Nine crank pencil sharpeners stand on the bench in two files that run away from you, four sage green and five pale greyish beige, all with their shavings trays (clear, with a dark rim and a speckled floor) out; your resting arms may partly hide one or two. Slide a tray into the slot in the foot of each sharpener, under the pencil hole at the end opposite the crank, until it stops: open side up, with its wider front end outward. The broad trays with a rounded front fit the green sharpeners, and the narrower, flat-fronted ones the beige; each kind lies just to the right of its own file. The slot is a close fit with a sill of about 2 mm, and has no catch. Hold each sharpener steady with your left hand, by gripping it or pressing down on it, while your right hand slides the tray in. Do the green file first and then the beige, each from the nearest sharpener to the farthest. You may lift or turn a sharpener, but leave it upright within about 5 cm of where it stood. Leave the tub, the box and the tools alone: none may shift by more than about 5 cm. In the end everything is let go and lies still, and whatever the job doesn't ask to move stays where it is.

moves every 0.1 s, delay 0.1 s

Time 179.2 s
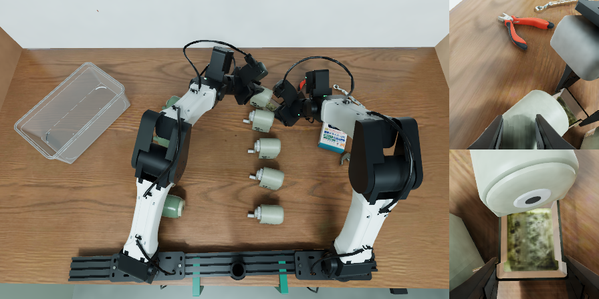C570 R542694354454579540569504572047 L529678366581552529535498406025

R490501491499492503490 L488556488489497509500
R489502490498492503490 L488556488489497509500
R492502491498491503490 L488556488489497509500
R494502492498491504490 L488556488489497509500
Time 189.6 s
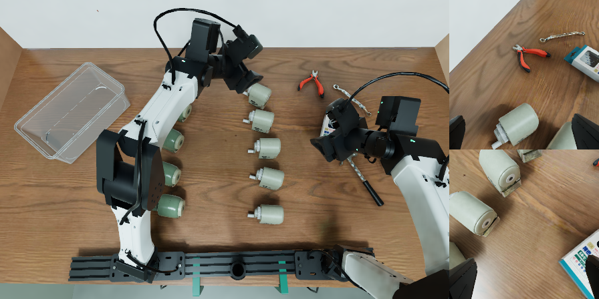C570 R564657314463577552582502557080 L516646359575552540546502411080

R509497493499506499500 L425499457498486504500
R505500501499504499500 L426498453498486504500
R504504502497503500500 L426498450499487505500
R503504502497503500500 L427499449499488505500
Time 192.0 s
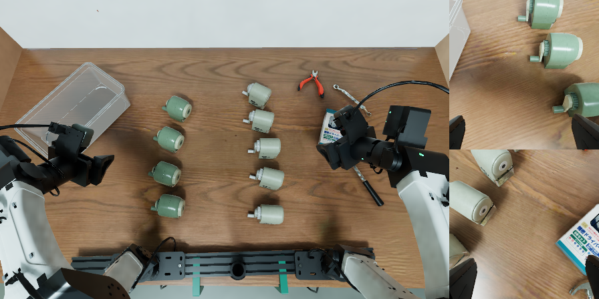C570 R567656310468578553586501551080 L419651302529572563591499460080

L501501494
L502501495
L503501496
L503501497
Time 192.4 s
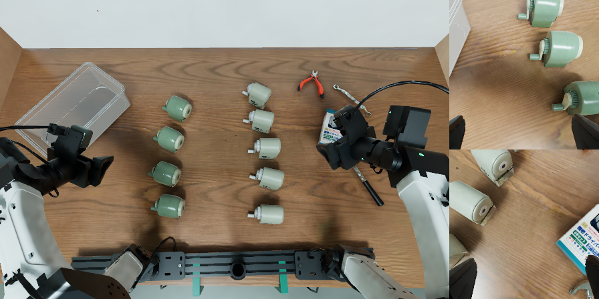C570 R567656310468578553586501551080 L419651301528573563592499460080

L503500498
L502499499
hold
hold
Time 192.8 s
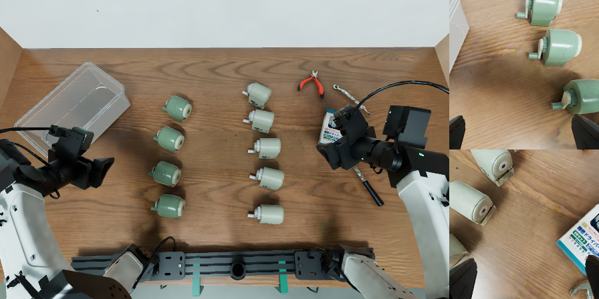C570 R567656310468578553586501551080 L419651301528573563592499460080

hold
hold
hold
hold
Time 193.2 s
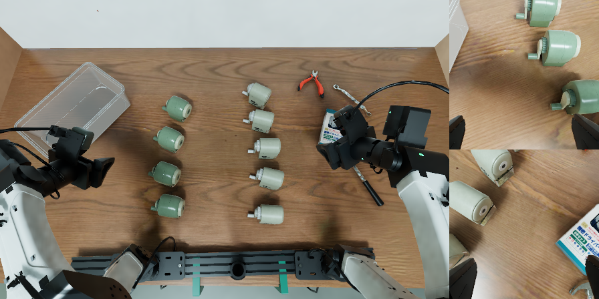C570 R567656310468578553586501551080 L419651301529572563591499460080

hold
hold
hold
hold
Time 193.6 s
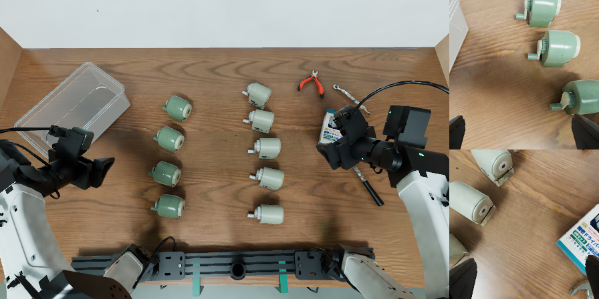C570 R567656310468578553586501551080 L419651301529572563591499460080

hold
hold
hold
hold
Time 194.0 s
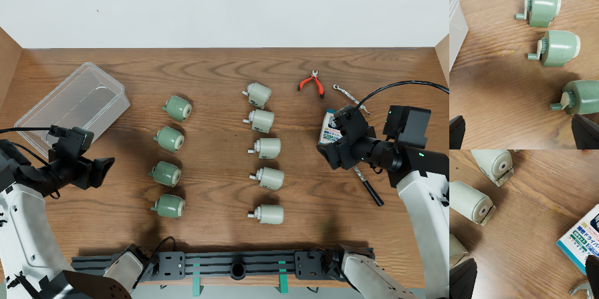C570 R567656310468578554586501551080 L419651301529572563591499460080

hold
hold
hold
hold
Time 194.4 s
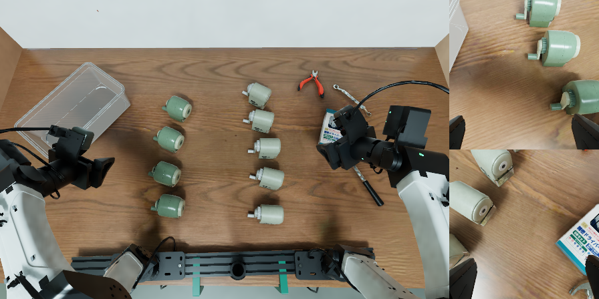C570 R567656310468578554586501551080 L419651301529572563591499460080

done
